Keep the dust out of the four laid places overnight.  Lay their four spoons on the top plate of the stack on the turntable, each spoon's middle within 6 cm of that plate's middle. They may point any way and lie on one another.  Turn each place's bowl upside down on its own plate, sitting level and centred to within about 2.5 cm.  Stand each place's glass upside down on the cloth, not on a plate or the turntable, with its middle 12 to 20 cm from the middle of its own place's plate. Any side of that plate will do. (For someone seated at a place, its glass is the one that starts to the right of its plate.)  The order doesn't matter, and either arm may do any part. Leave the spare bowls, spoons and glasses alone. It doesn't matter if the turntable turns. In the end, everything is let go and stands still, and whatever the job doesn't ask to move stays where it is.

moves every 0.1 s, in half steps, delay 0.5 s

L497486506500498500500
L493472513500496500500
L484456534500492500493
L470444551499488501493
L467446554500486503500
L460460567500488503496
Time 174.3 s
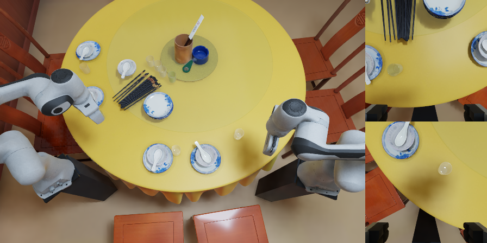C567 R593743330503600499535500594079e699655290 L397742362501600499568498426079e311655287

L456474574499488504495
L453484583499488504500
L452496590497488506500
L453506594497490506495
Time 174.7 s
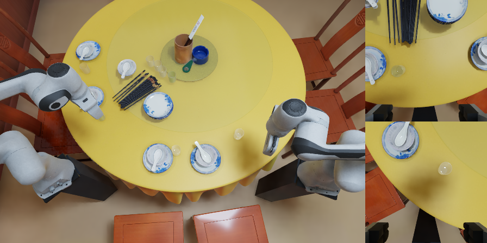C567 R593743330503600499535500594079e699655290 L396737367503600499570497429069e311655286

L455514598496490507495
L470514574497494506500
R494492500499498501500 L471518578499494504496
R487482502499494501500 L471522581500492506495
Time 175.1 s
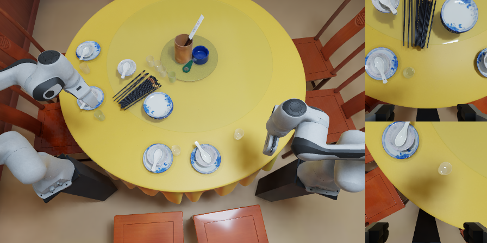C567 R593743330503600499535500594079e699655290 L390731377504600500576497435065e313654287

R483476500497492503500 L463524592500490506500
R486480500499492501500 L470522574500494506507
R469478500496486501500 L469526578500494506495
R452476501494480503500 L467528583501494504495
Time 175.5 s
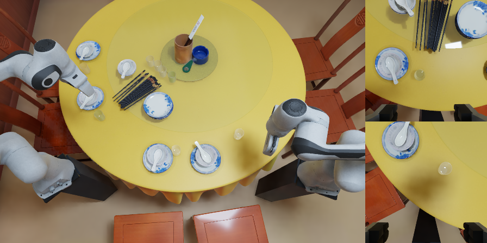C567 R593743330503600499535500594079e699655290 L384732388503600499579497439057e317652292

R436474502493476504500 L463532592501492504500
R445482502492482503500 L470526574500494503500
R432498504490480502500 L469530575499494504496
R417510505490478504500 L469532578499492504500
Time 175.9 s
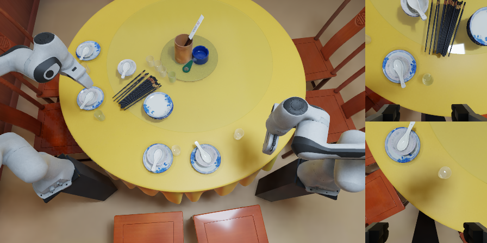C567 R591740331500600500533500594079e698655291 L380734398503600499583497444051e321650298

R401518507490474507500 L464536588500490503500
R415520507490480504500 L471532573500494503500
R414528508492480503495 L471534575499494501500
R410532510492478506495 L473536577499492501500
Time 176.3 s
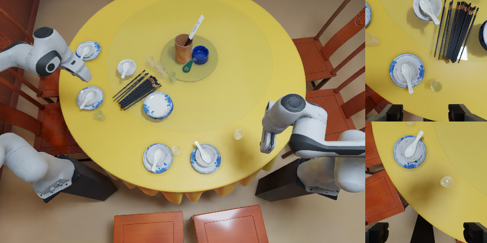C567 R584735331497600499524501597079e695653293 L375737408502600500585498448046e326649304

R400536509493476507500 L470540585500490500500
R417532508494480506500 L474536573499492499500
R414536508494480506500 L473540574497492500496
R411540508493478507500 L471542578497492500500
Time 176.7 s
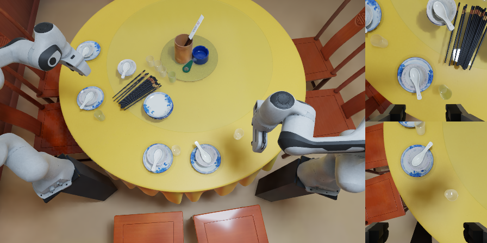C567 R574736332494600496513504599077e686650298 L370741418501600500588499452041e330649312

R404544510492476509500 L469544587500490500500
R420540508494480506500 L474538573500492500500
R417544511496480507500 L473544574500492500500
R412548510496478507500 L473546577500492500500
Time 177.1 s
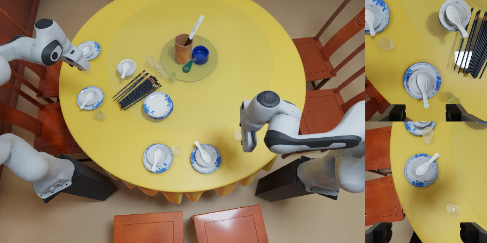C567 R563740333491599494503506600071e674649302 L366745427501600500590499456041e335649319

R404552510496476510500 L469550584500490500500
R420544508496480507500 L474542573499492501500
R418550510496480507500 L473546574499492501500
R415552510496478510500 L471550578500492500500
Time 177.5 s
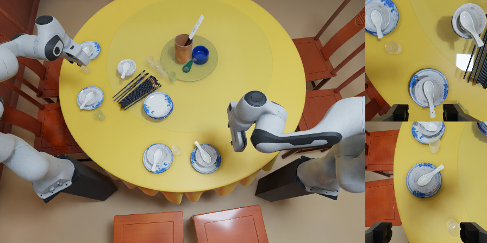C567 R552744334488599491493508599071e663649305 L361749436501600500592499461035e340651328

R407556510497476511500 L469554584500490500500
R422548508497480509500 L473548571500494500500
R420554508497480509500 L471552573500492500500
R415558507497478509500 L473554577500492500500
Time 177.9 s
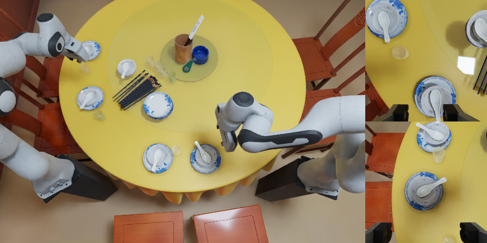C567 R541750335485598488482509598071e651650308 L357754445501600500594500466035e344654337

R408562506497476511500 L470560582500490500500
R422554505499482510500 L474552570500494500500
R421560507499480510500 L474558570500494500500
R420564508497480511500 L476560571500492500500
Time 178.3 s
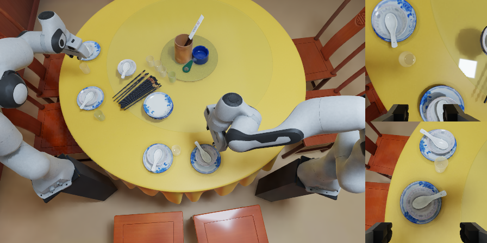C567 R531756336482597485472509595071e641654310 L353760454500600500596500471035e347659345

R414568511496476513500 L474566578500490500500
R428558511497482511500 L481556565500492500500
R428566511497482511500 L481564565499492499500
R427570510497480511500 L481570565500490497500
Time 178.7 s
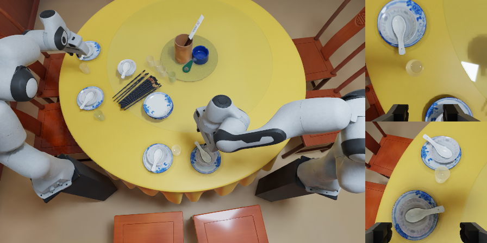C567 R522761336480597483463509592071e632658311 L349765462500600500597500475035e349664353

R421576507497478514500 L478576568500490497500
R434566508497482511500 L481564557500490497500
R439568508497482511500 L485566553500490500500
R446564506497484511500 L491562544501490499500
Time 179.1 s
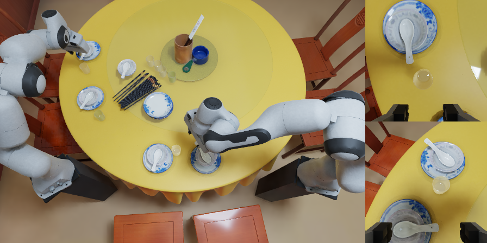C567 R512770336477595480452507588071e621665314 L345773471499600500598501480035e351672362

R451560505497484511500 L495560540501490499500
R456554505497486511500 L495556537501490499500
R460548503497490511500 L495550534501492499500
R468538505497492509500 L496540530501492499500
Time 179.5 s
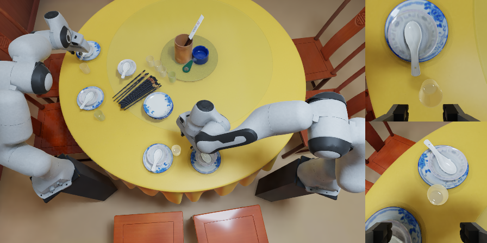C567 R504778337475594478444505583071e613672317 L341781478499600500599501484035e351680369

R473532505497494509500 L498534525501494499500
R477530503496494507500 L499530521503494497500
R479528502496494507500 L500530517501494496500
R480528503497494506500 L499530516501494496500
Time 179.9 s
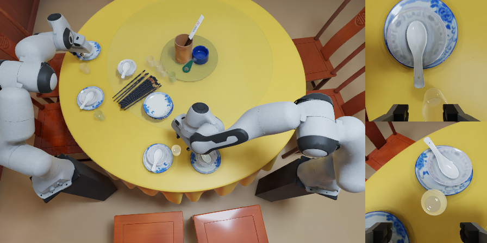C567 R499786337473593476438502578071e608678320 L340788481499600500599501488035e351686374

R480530503499494507500 L499530516501492499500
R482528502499496507500 L499528516501494499500
R484522502497498506500 L500524514501494499500
R487518502 L502518513
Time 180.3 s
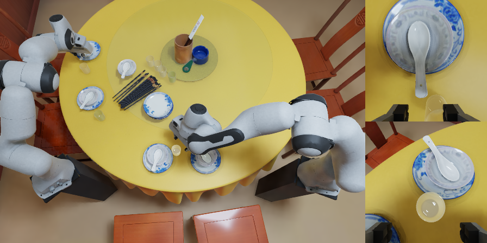C567 R496789337472593475435501576071e606681322 L339792483499600500599501489035e351689376

R489512503 L502514513
R492510503 L502512510
R492510503 L502512510
R492510503 L500512508
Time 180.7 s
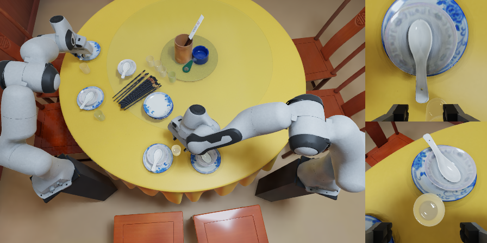C567 R495792337472592474433500574071e605683322 L339794484499600499600501490035e350691377

R493510502 L500510506
R494508503 L500506503
R497504500
hold
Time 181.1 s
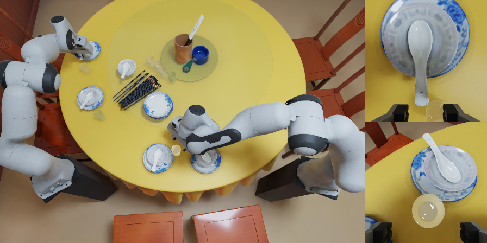C567 R495793337471592474433500574071e604684323 L339795485499600500600501491035e350692378

hold
hold
hold
hold
